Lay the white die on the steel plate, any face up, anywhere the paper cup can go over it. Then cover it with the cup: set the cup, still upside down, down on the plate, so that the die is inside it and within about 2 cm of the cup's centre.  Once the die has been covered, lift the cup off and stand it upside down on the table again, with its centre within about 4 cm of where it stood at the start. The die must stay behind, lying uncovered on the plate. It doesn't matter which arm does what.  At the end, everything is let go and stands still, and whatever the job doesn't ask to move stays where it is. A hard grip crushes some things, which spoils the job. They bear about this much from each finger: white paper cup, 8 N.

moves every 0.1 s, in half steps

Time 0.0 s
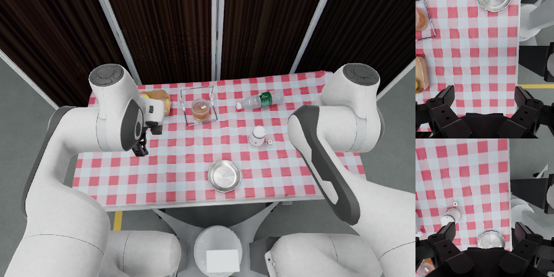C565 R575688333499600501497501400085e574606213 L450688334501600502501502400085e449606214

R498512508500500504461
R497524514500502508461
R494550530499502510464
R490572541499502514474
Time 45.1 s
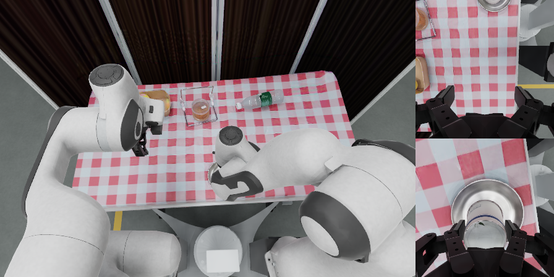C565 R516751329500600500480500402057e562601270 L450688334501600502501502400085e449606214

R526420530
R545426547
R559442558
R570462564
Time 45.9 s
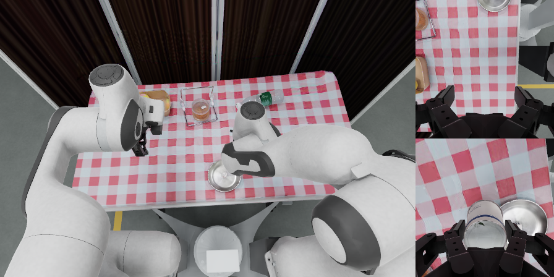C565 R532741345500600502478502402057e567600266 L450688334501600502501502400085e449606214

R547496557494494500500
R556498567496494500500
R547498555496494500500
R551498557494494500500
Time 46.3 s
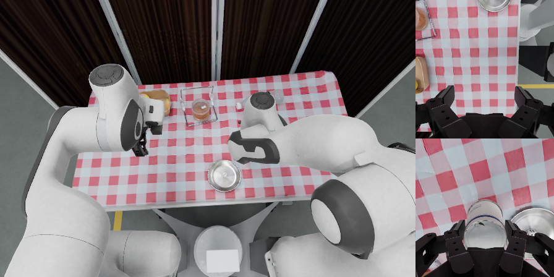C565 R539741354499600502478502402057e568601271 L450688334501600502501502400085e449606214

R553498559494494500500
R553498561494494498500
R558504568496494498500
R558512568496494500500
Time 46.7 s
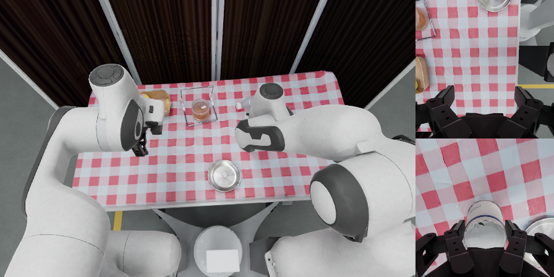C565 R547741362500600502479502402057e569602276 L450688334501600502501502400085e449606214

R545512555494494500500
R535524544494494500500
R526530536494494500500
R520532529496494500500
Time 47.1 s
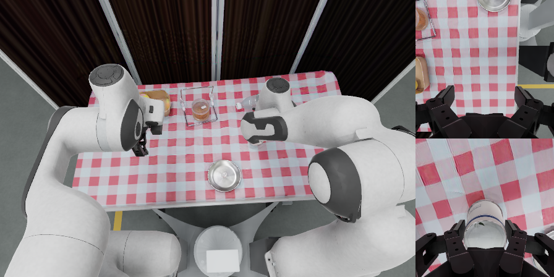C565 R553744368500600501478501402057e570604282 L450688334501600502501502400085e449606214

R513524523496494500500
R509522519
R505520516
R503520514
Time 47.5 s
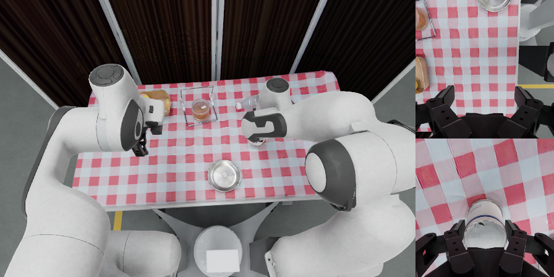C565 R554748369501600499479499402057e571606286 L450688334501600502501502400085e449606214

R503518512
R501516512
R501514512
R501514512
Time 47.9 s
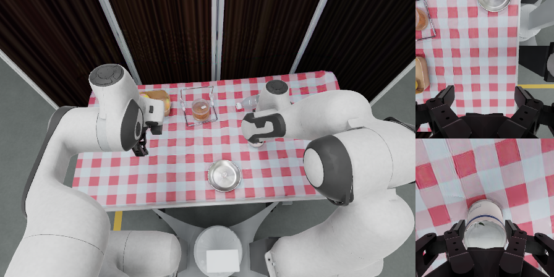C565 R554751369501600499479499402057e571608289 L450688334501600502501502400085e449606214

R501514512
R501508512
R501504512
R499500512
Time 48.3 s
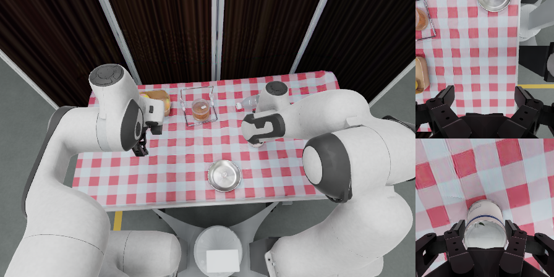C565 R554753370501600499479499402057e571608290 L450688334501600502501502400085e449606214

R499500512
R499500510
R499500510
R499500510
R499500510
R499500510
R499500510
R502500508
R502500504
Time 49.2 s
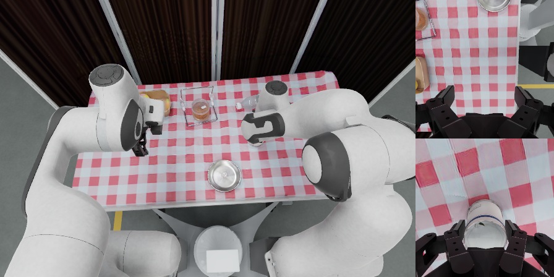C565 R554753371500600500480500402057e571609290 L450688334501600502501502400085e449606214

hold
hold
hold
R502498500500500500528
R502500500500500500528
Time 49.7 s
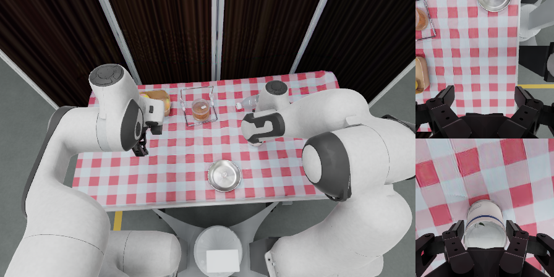C565 R554753371500600500481500402060e571609291 L450688334501600502501502400085e449606214

R502498500500500500524
R502498500500500500515
R502498500500500500506
hold
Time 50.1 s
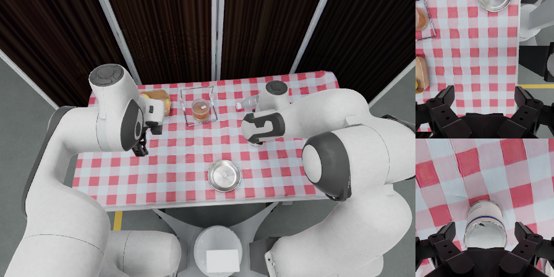C565 R554753371500600500481500402085e571609290 L450688334501600502501502400085e449606214

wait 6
R498486500
R498474500
R498450498
R498428496
R501406490
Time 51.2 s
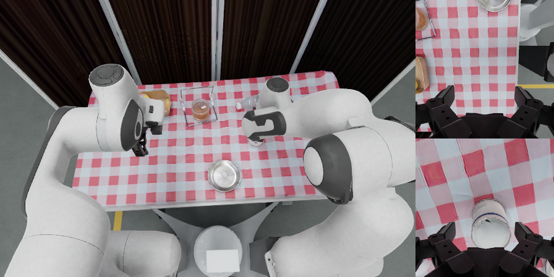C565 R554748373501600501481501402085e571607288 L450688334501600502501502400085e449606214

R499392486
R497396482
R493404478
R491426477496502504500
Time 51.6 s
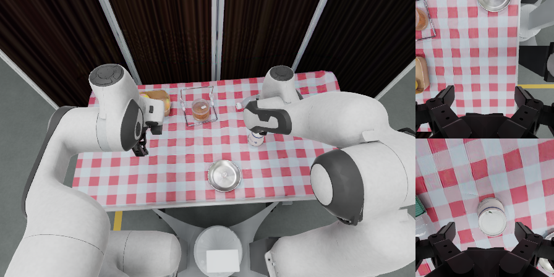C565 R555735374502600502481503402085e571603280 L450688334501600502501502400085e449606214

R489444477496502504500
R489464477494502504500
R489480477494502504500
R489488477494502506500
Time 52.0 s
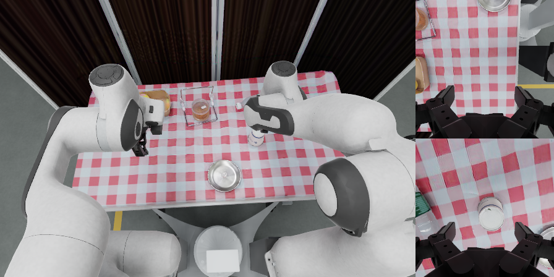C565 R555731373502600503481503402085e571602276 L450688334501600502501502400085e449606214

R489490479494502506500
R489490479494502506500
R491490479494502504500
R489490479494502504500
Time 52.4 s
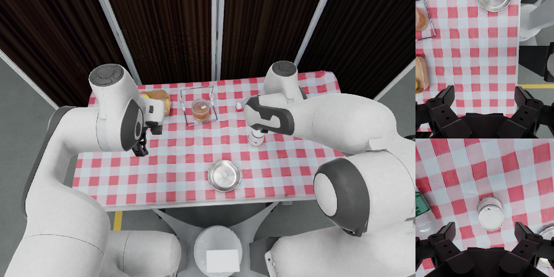C565 R555731373502600502481503402085e571602276 L450688334501600502501502400085e449606214

R489490481494502504500
R489490481496502504500
R489490481496502504500
R489490481496502504500
R489490481496502504500
R489490481496502504500
R491490481
R497492486
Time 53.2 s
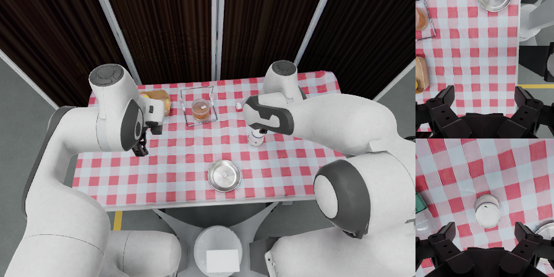C565 R554730372500600501481501402085e571602275 L450688334501600502501502400085e449606214

R501496490
R502500492
R502502492
R500502492
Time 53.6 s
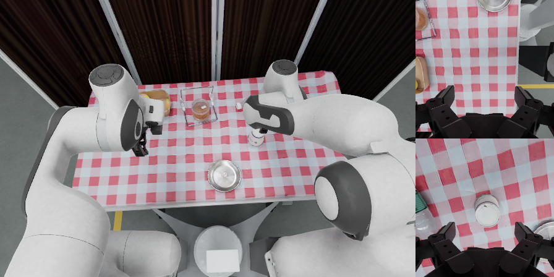C565 R554729372500600501481501402085e571601275 L450688334501600502501502400085e449606214

R500502492
R500502492
R500500494
R500500494
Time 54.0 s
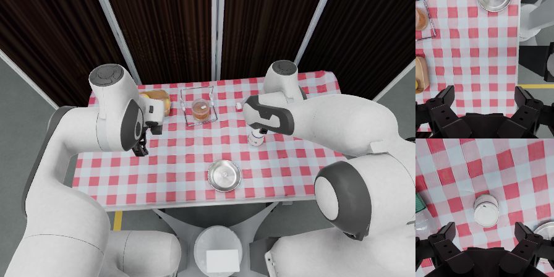C565 R554730372500600500481500402085e571601275 L450688334501600502501502400085e449606214

R500500494
R502500494
R502500494
R502500494
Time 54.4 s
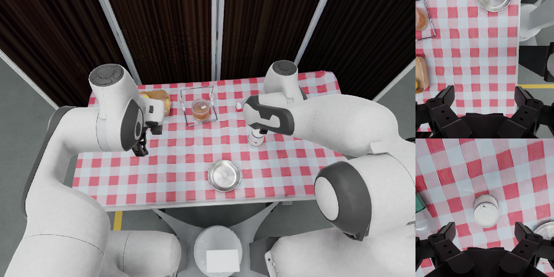C565 R554730371500600500481500402085e571601274 L450688334501600502501502400085e449606214

R500500496
hold
hold
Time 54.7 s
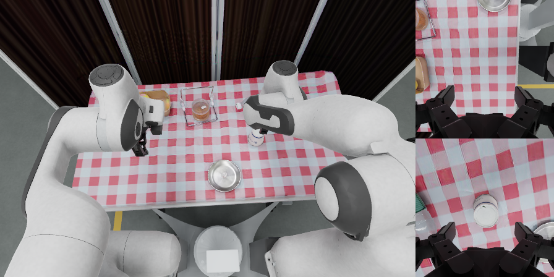C565 R554730371500600500481500402085e571601274 L450688334501600502501502400085e449606214

done
